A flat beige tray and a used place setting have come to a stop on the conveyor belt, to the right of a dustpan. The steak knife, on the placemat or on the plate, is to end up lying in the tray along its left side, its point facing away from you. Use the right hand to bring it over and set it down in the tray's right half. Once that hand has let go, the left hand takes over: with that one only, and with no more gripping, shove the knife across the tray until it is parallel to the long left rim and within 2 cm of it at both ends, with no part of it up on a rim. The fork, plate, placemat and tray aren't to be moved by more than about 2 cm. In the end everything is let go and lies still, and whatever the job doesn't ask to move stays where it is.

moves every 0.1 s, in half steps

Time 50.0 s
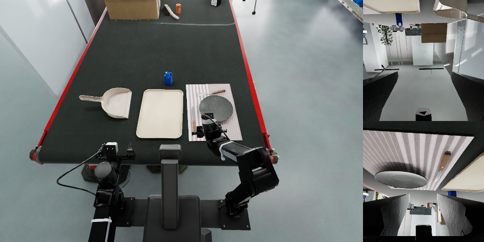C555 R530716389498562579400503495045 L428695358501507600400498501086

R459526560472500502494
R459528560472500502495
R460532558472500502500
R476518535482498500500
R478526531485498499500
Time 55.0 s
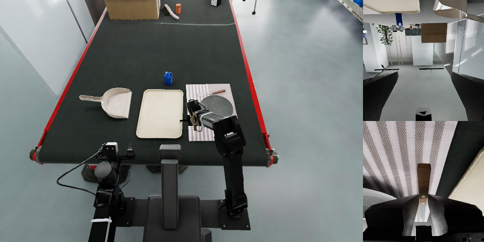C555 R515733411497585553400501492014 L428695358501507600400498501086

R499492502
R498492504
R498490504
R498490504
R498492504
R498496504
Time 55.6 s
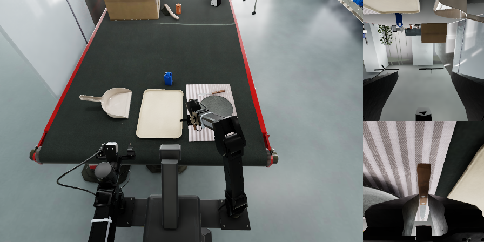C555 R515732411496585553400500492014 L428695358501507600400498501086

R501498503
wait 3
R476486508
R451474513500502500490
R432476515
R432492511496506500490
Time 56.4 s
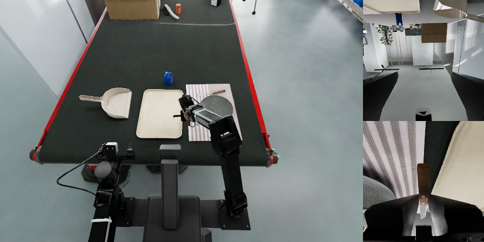C555 R506727414496583555400500492014 L428695358501507600400498501086

R441498511494508499490
R440504513496508500490
R437508514496508498490
R437512514496508498490
R438520512495506497490
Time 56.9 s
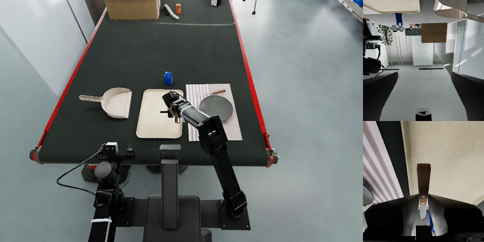C555 R489725419497584555400499497014 L428695358501507600400498501086

R439526514495508497490
R448530510495508497490
R462544505496506496490
R473550505497504496490
R480552504
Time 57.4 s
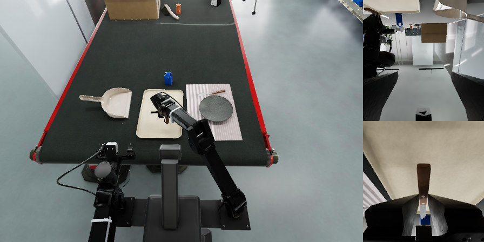C555 R475732422500584554400500500014 L428695358501507600400498501086

R489538504
R496532503
R500532500
R500534500
R501536498
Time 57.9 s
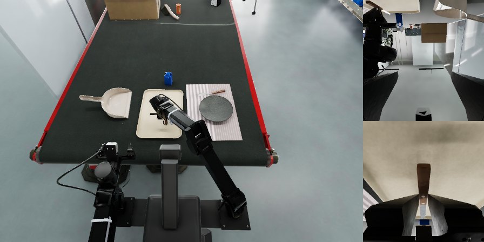C555 R474736423500584554400499501014 L428695358501507600400498501086

R501534498
R502528496
R504528497
R504528497
R504530496
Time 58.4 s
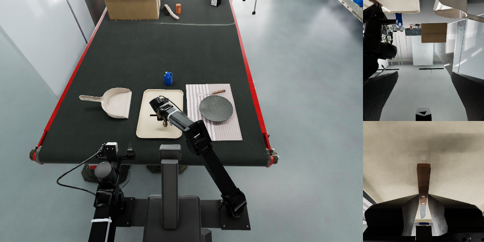C555 R473739424500584554400499500014 L428695358501507600400498501086

R506526496
R505520498
R504518497
R505516498
R505514498
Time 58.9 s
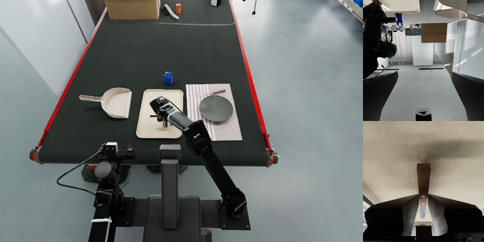C555 R473741423500584554400500501014 L428695358501507600400498501086

R505514498
R504512497
R503508499
R503504499
hold
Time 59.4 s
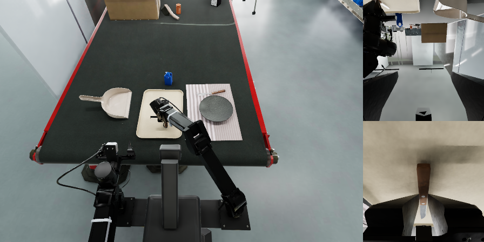C555 R474742423501585553400501501014 L428695358501507600400498501086

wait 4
R500500500500502500524
R500500500500502500524
R500498500500500500519
R498494499
R500470496 L515510523496498500485
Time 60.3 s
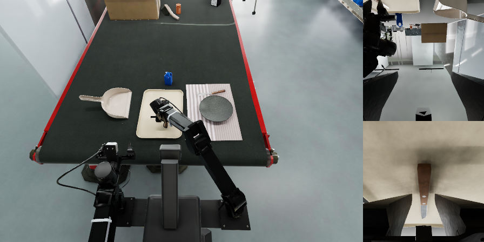C555 R474742423502585553400501502037 L429695358501509600400498502082

R504446493 L530520548492496498485
R503446495 L522508542499494497492
R512446490 L519494543506490496485
R526450479504500502500 L528504552502492496485
R533446474 L534506562499492497492
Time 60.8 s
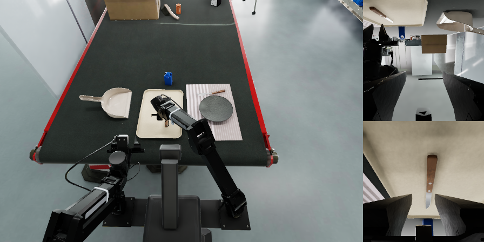C555 R477733419502585553400501502037 L435703368499518598400497499058

R523454489507500504500 L522492546504492496500
R534468486508500502510 L522498545503492495485
R550478471509498500510 L530512553496492496485
R561474468512498499506 L537518561493494496492
R540472487513500502500 L524512541497496496500
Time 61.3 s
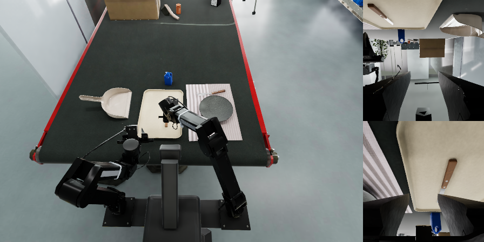C555 R489726412502582557400501502047 L443706382494523597400499494043

R538474486513500502507 L524514541495494497485
R549476473511498501507 L532520552493494496485
R561470468513498502500 L538528559490494497492
R541472485513500502500 L524524537492494498500
R538476483511500501507 L523524538491494500485
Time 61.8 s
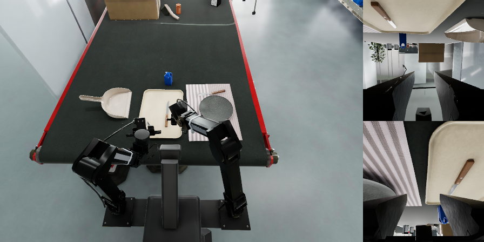C555 R500722406502578563400501502055 L450709393491527596400501490025

R547478472511498501507 L530528548489494499485
R561472468511498501500 L537534556487494498492
R540474482510498503500 L524528537489494499500
R538478478510498503507 L524530537489494499485
R546480470510496503507 L530532548489494499485
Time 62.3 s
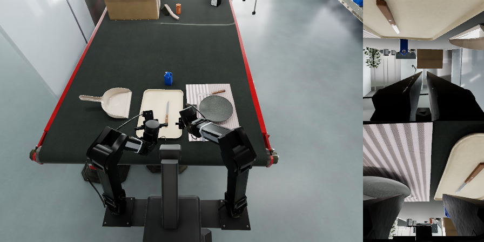C555 R511719399502574567400501502063 L457714404488533593401502486003

R557474466511498501500 L537538556487494500500
R537476480510498503500 L524532537488494501500
R536478478510496503507 L524536532488494501500
R546478470510496503507 L532542538488494501500
R559472467513498502500 L540548545487494500500
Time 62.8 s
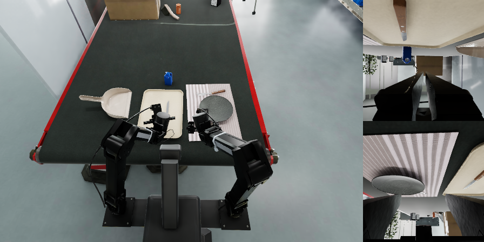C555 R526715391502570572400500503073 L466721417485541590402502482000

R537478480510496503500 L528540529489494499500
R536480478508496502507 L527546522488494501500
R540478473511496501507 L532552521488492501500
R545476473511496501500 L536554518487494500500
R533480478508496502500 L529548514488494501500
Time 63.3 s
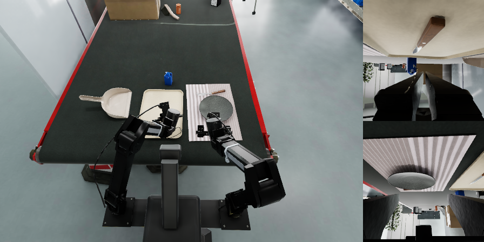C555 R537711384502565576400500503080 L475729424482548586402502478000

R519486485506496501500 L515534510493496501500
R515488487506496501505 L512532504493496501500
R514488489506496501505 L513532502495496502500
R513486491506496501500 L513532502495496502500
R511486492505496503500 L509530500495498502500
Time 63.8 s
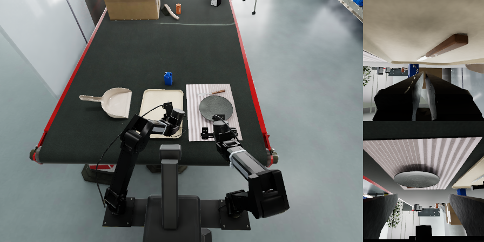C555 R541710382502563577400500503084 L478734426481550584403502477000

R510488494505496503500 L506524501495498502500
R508490493 L507524499495498502500
R506490492 L507526499495498502500
R506488492504496500500 L507526499495498502500
R503492495 L504522497
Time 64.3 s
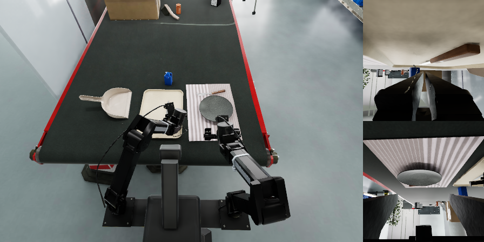C555 R544708380502562578400500502084 L480736427481553583403502476000

R499494497 L500516496
R496494498 L497514496
R496494498 L497514496
R496496498 L497514496
R496496500 L497514496
R497496501 L499510497
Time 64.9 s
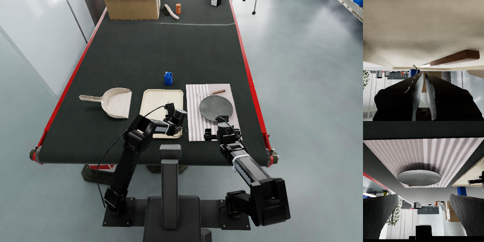C555 R544708379501562579400500501084 L480738427480553582403502475000

R499494502 L499506497
R499496502
hold
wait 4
L497512501
L493524501
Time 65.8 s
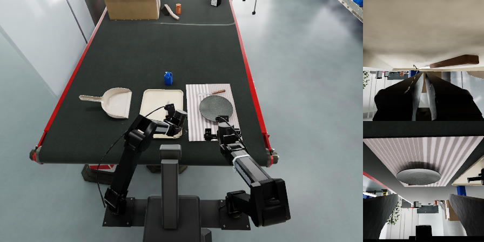C555 R544708380501561579400500501084 L480740426479553582403501475000

L482522500
L474510503
L465500507
L458500504
L443500503
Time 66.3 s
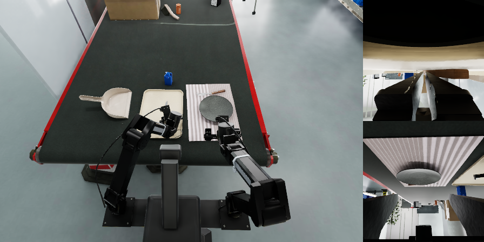C555 R544708380501561579400500501084 L474742426479553582403502474000

L432500502
L425500503
L427500504499504502500
L427500504
L428500505
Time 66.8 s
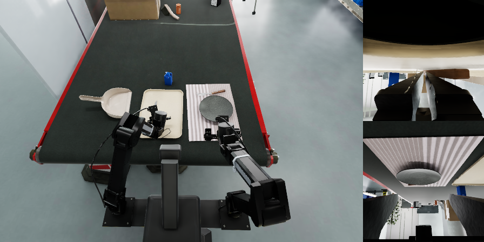C555 R544708380500561579400500501084 L455742427479552582403502474000

L456500503
L464500500
L464500500
L455500500
L470500501
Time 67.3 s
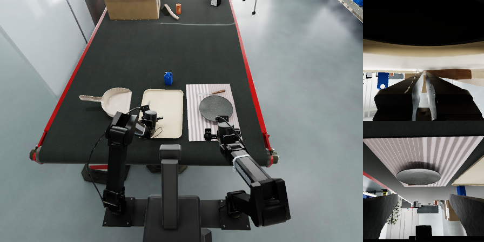C555 R544708380500561579400500501084 L445742427479552582403502474000

L482500500
L482500500
L476500499
L479500498
L487500498
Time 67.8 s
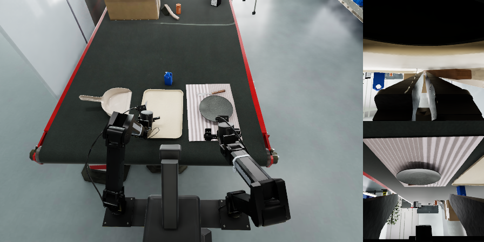C555 R544708380500561579400500501084 L440742427479552583403502474000

L489500499
L487500500
L482500500
L485500499
L492500498
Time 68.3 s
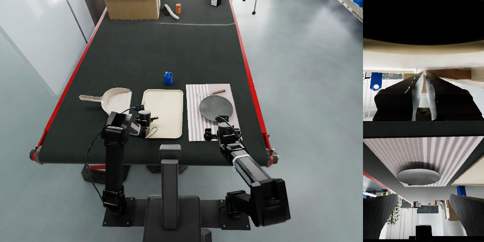C555 R544708380500561579400500501084 L438742428480553583403502475000

L496500498
L495500497
L495500497
L496500498
L496500500
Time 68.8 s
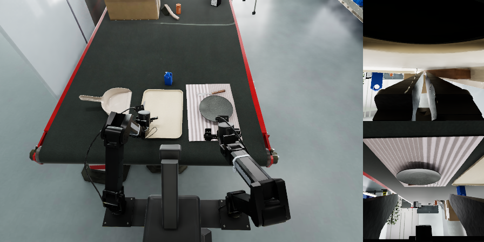C555 R544708380500561579400500501084 L438742428480553583403502476000

hold
hold
hold
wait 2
L512490499502498501514
L522478495500498500506
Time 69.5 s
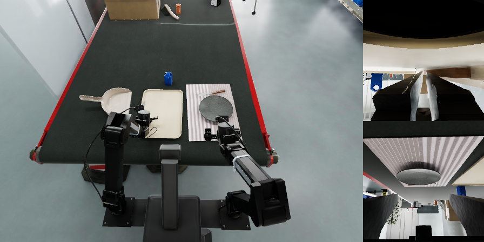C555 R544708380500561579400500501084 L438741427479554582403500475005

L520444487502500501513
L512414484503502499509
L504402469503506499526
L502408452501510498520
L501424436498520499530
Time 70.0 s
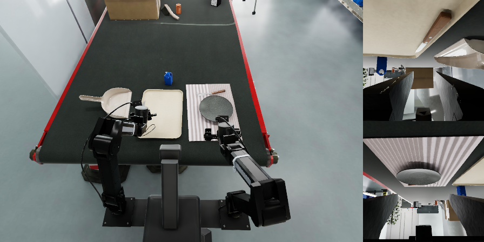C555 R544708380500561579400500501084 L438722419482553583402500478038

L497430429498526499521
L497436425501530498530
L498436423501530498521
L503446436501526498522
L505456449500522500513
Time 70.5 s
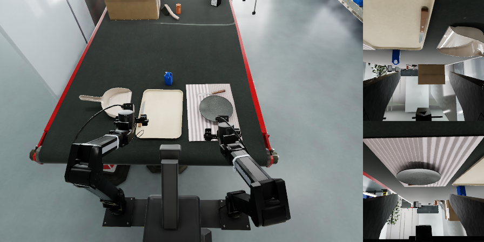C555 R544708380500561579400500501084 L435707401497554584400500496081

L509478473500516500506
L509490491501510498500
L511496501
L510492503
L509490504
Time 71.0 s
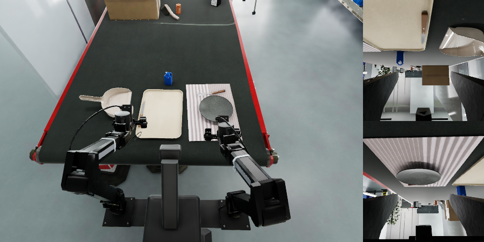C555 R544708380500561579400500501084 L435706398500555584400500500084

L509490504
L507490504
L504492504
L504494504
L504496502
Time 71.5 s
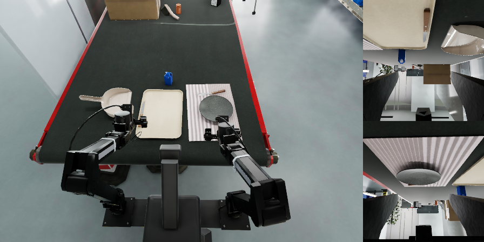C555 R544708380500561579400500501084 L436705399502554584400501502084

hold
hold
hold
hold
hold
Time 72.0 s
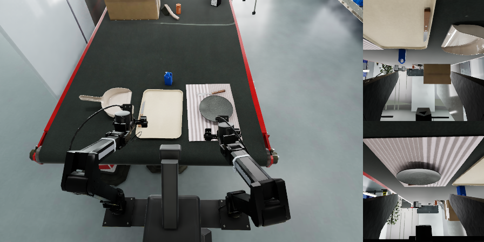C555 R544708380500561579400500501084 L436705399502554584400501502084

hold
hold
hold
hold
hold
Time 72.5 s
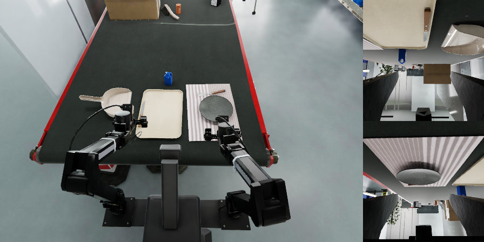C555 R544708380500561579400500501084 L436705399502554584400501502084

hold
hold
hold
hold
hold
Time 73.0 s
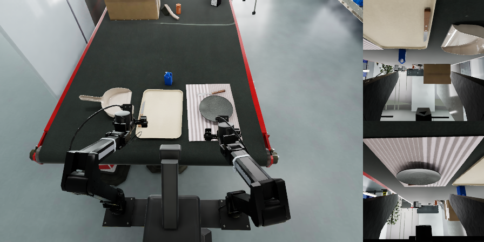C555 R544708380500561579400500501084 L436705399502554584400501502084

done
